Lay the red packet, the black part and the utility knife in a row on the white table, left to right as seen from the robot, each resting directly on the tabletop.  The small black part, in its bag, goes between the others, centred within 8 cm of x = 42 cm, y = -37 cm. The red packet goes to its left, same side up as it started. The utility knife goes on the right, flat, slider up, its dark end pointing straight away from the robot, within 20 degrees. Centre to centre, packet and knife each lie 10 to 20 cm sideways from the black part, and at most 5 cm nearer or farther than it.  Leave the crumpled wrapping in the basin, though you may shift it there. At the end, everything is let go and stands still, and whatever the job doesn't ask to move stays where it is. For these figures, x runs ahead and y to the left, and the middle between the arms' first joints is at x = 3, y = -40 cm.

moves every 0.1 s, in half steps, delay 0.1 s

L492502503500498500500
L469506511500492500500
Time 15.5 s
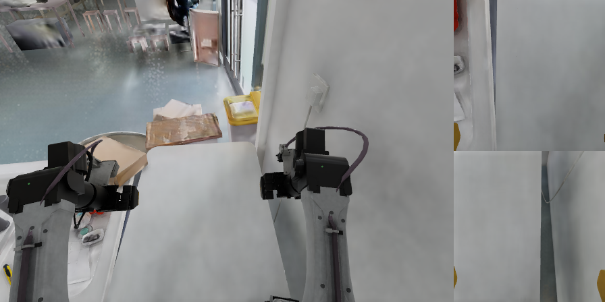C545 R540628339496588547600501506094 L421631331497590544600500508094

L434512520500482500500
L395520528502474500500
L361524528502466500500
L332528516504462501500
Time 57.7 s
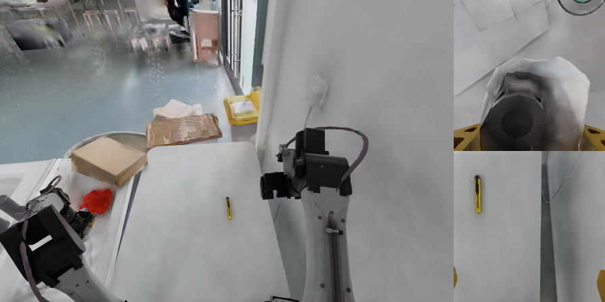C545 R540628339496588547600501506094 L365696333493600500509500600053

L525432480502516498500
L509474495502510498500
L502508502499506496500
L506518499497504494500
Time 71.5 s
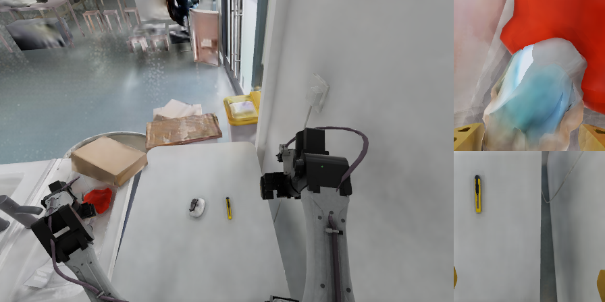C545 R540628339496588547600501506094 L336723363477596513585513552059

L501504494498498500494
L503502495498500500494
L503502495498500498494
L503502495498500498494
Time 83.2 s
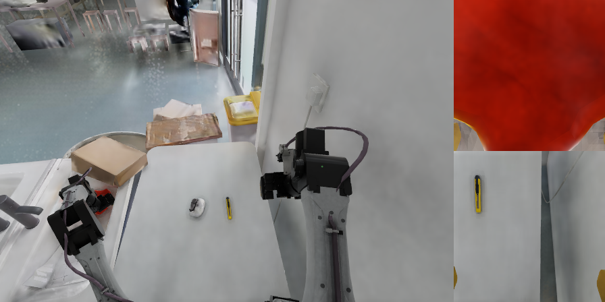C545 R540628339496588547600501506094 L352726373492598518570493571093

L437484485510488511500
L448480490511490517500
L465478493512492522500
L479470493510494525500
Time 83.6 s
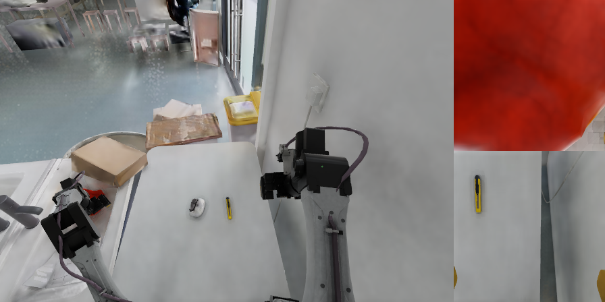C545 R540628339496588547600501506094 L345727372486596523567492574093

L481456497512494528500
L480458499515496530500
L482462499515498530500
L484468498514500528500
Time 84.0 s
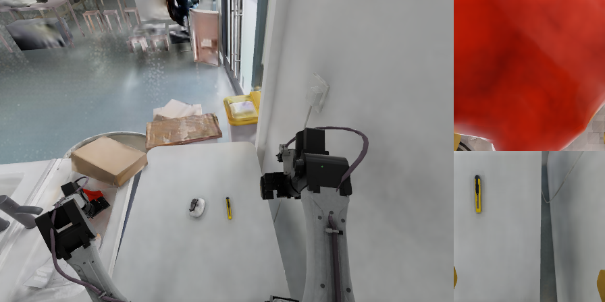C545 R540628339496588547600501506094 L343726371473592530566495575093

L488474498514502528500
L490476500514502528500
L490478500515504530500
L490478502515504530500
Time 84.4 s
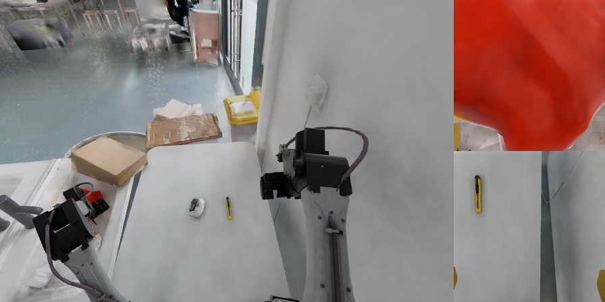C545 R540628339496588547600501506094 L341725370461583539567497574093

L492478501512504528500
L488480504514512528500
L485482510516520528500
L484484513516526528500
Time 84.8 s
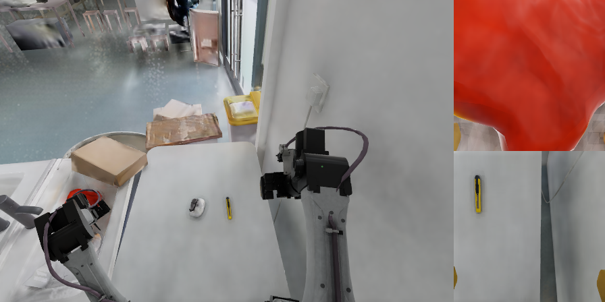C545 R540628339496588547600501506094 L340724371450572548569499572093

L486492512516530524500
L492508499506524515500
L498524498504524512500
L503534504506526511500
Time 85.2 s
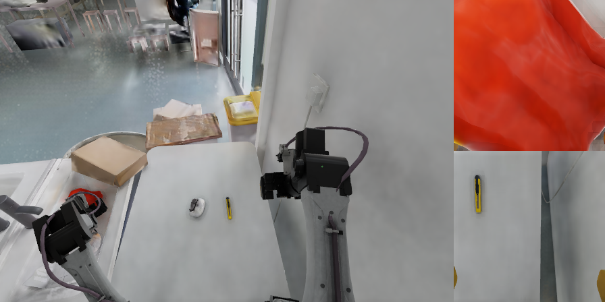C545 R540628339496588547600501506094 L336719374447558561577503564093

L504538501503522508500
L506544499501524508495
L504542501504526512495
L506544499501522508500
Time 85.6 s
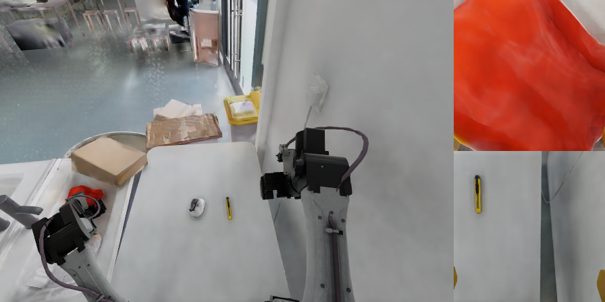C545 R540628339496588547600501506094 L335718376449550570582505557090

L507544495498516502500
L505538495496510499500
L501530494498506500500
L499526494
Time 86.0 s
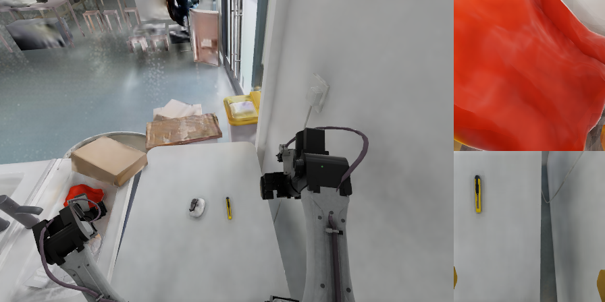C545 R540628339496588547600501506094 L336720377453548574586506551089

L499526494
L499522494
L495512497
L494500499
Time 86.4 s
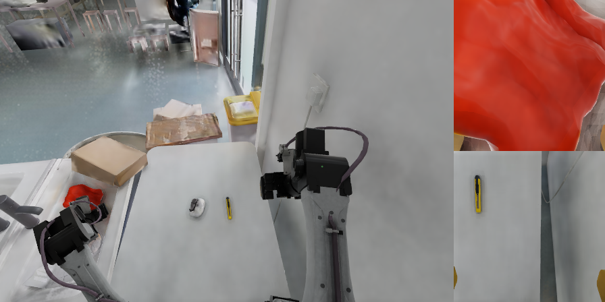C545 R540628339496588547600501506094 L337724376455549574587506549089

L494494503
L494494503
L494494503
L494494503
L496496503
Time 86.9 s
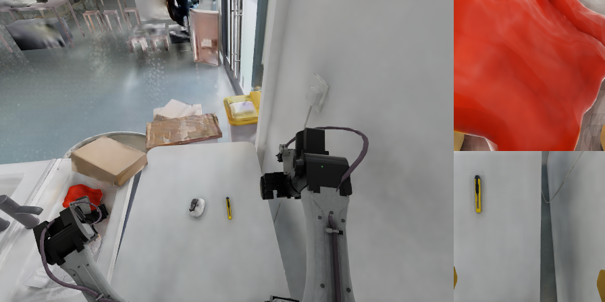C545 R540628339496588547600501506094 L337724376455549574587507549089

L496496501
L496496501
L496496501
L496496501
L496496501
L496498501
L498498500
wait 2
L494496501506496489495
L490492502513492480495
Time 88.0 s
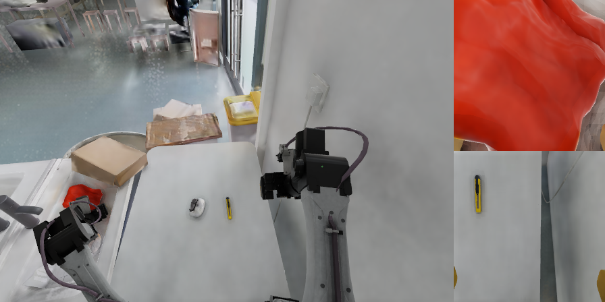C545 R540628339496588547600501506094 L336724376455549575587506549088

L488490502518490471490
L488494498521490466490
L488496498523490464490
L490500498522490462490
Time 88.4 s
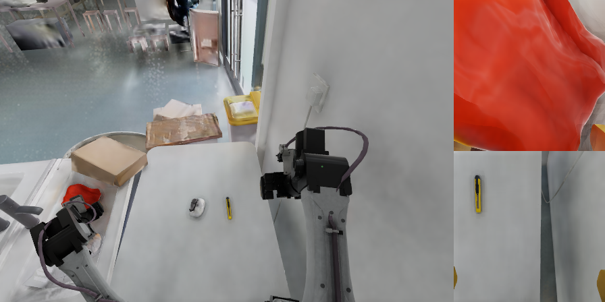C545 R540628339496588547600501506094 L334721377456547577585494552075

L492502499522492460490
L494504499520494458491
L494506499518494459491
L493506497518494459494
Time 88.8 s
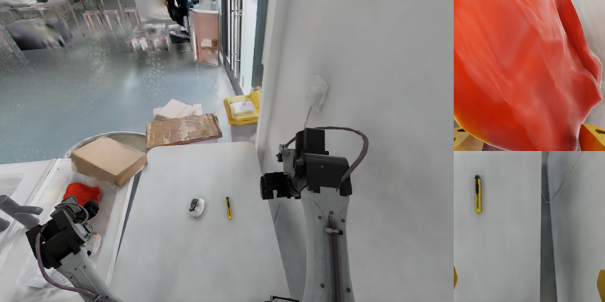C545 R540628339496588547600501506094 L332719378462544581580471553059

L491508495518492459493
L489510496518492457495
L489512494512494462490
L490514489509498468490
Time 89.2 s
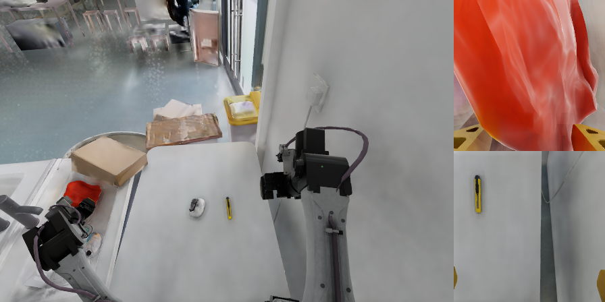C545 R540628339496588547600501506094 L332717380468541585574454550051

L492514487505496479490
L494518489500496484490
L498526488496494486490
L500528488496494486490
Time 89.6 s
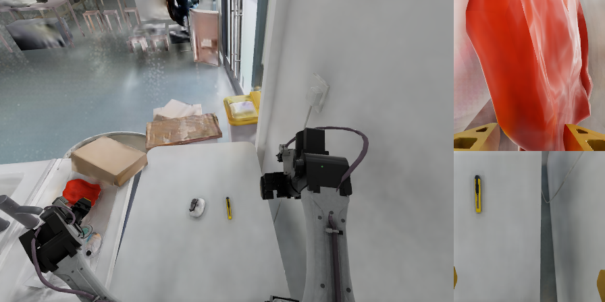C545 R540628339496588547600501506094 L330715380473539588570445546040

L502532488494494487490
L502532488494492487495
L502532488494492487495
L517518479494492489495
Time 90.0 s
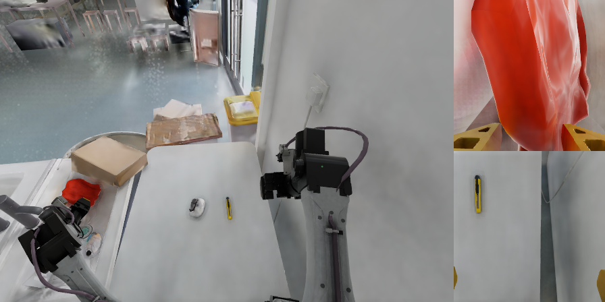C545 R540628339496588547600501506094 L330715380474539588570444545038

L532504473494492489505
L555486461494492487500
L567462459494494489500
L551454476497496494500
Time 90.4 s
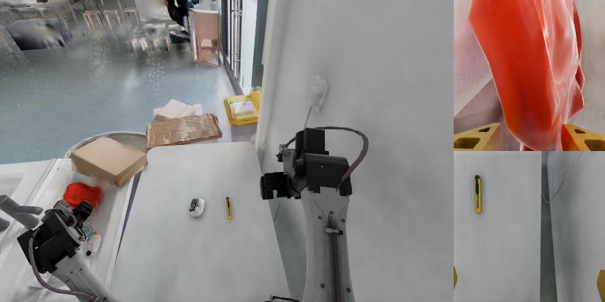C545 R540628339496588547600501506094 L334717375473542587566442548037

L530452497
L519456507
L519462507503502504505
L519462507
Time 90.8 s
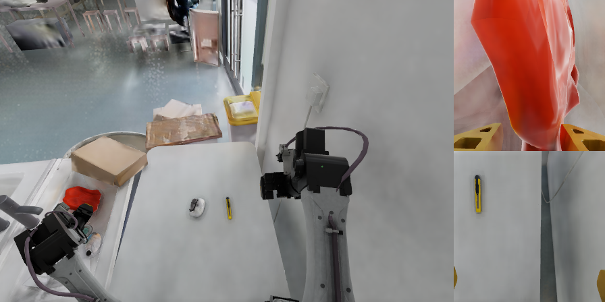C545 R540628339496588547600501506094 L336716372471544585563442552036

L519460507
L516464512504504501500
L512470512504504501500
L512486510
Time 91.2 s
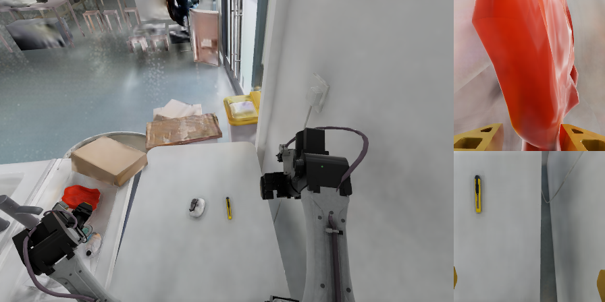C545 R540628339496588547600501506094 L337712372471543585564443551035

L509500503
L506506501
L504504499
hold
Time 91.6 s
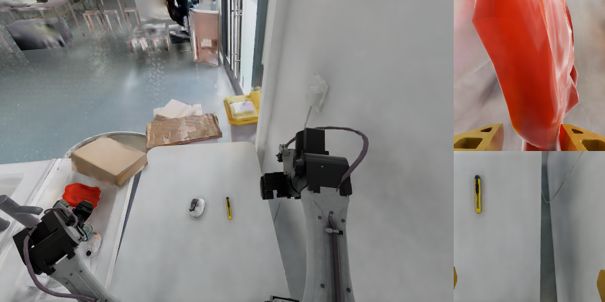C545 R540628339496588547600501506094 L338711373471543586564442550035

hold
hold
hold
hold
hold
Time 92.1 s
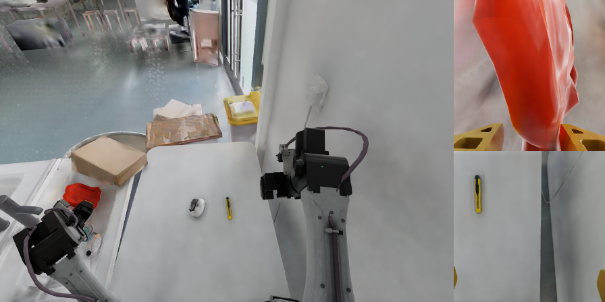C545 R540628339496588547600501506094 L339711373472543586564442550035

L511488482507492491500
L525476466513486480500
L533464452520478471500
L529450451523474466500
L528450447525472464500
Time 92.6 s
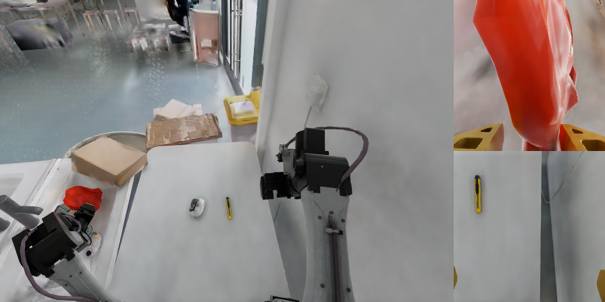C545 R540628339496588547600501506094 L345708368471539587556433549035

L526454445524470462500
L526460443524468460500
L524464444524466458500
L526460445522466460500
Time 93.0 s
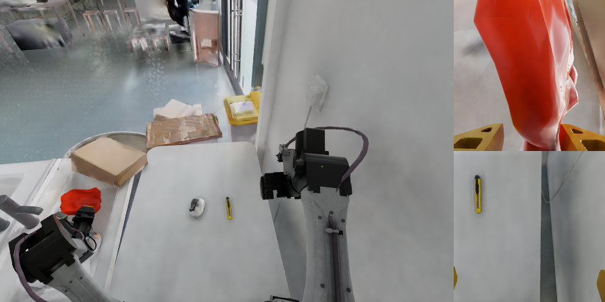C545 R540628339496588547600501506094 L353699360467532589538418544035

L529458449520468460500
L549444452511480468500
L568432455504492475500
L588424466499502482500
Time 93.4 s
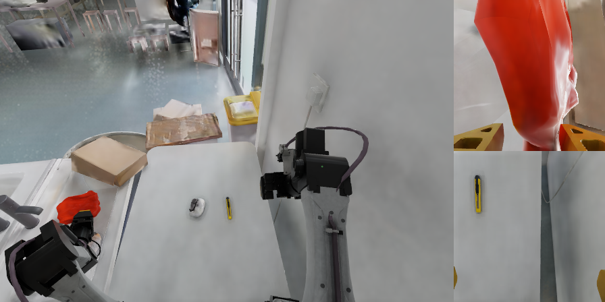C545 R540628339496588547600501506094 L361691351463533587516410541035

L598422477496508488500
L593444488496508490500
L584462493497508492500
L576480492495504491500
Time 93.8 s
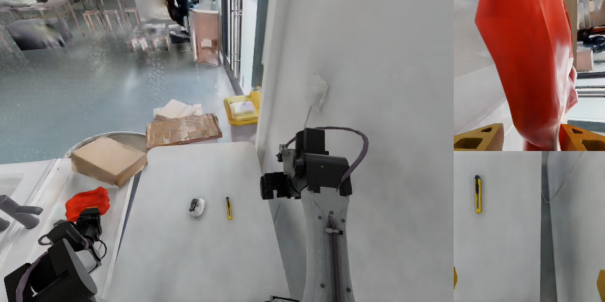C545 R540628339496588547600501506094 L379678348471535589512409540035

L547498493493500491500
L544500499493500493500
L553510502493500491500
L571512503491502491500
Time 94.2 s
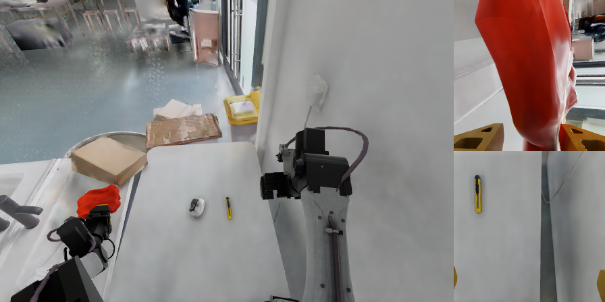C545 R540628339496588547600501506094 L390675348477538589510409541035

L547510501493498493500
L543514503493496493500
L550522507491496493500
L568528508489500492500
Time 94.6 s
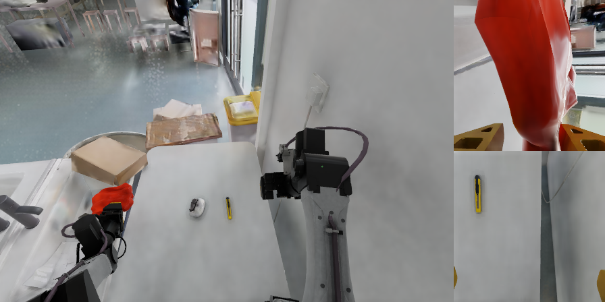C545 R540628339496588547600501506094 L402674350483540590509410542035

L543524503491496493500
L539522502491494493500
L547526505491494493500
L566528508491498491500
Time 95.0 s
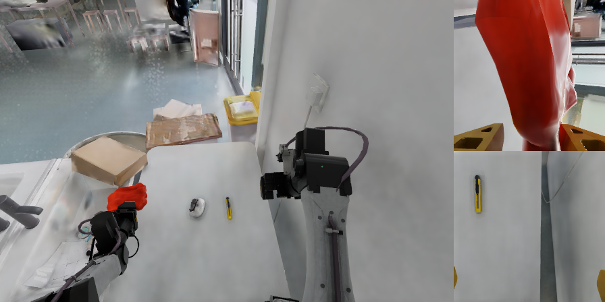C545 R540628339496588547600501506094 L414676352489543590507410544035

L541526504491496495500
L535532503491494495500
L541542504491494495500
L558552507489496494500
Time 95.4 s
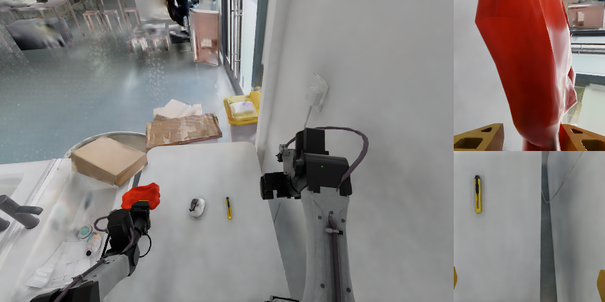C545 R540628339496588547600501506094 L425678353495544590506411544035

L535552501487494494500
L526564498488490498500
L528572500492488501500
L528576496488490502500
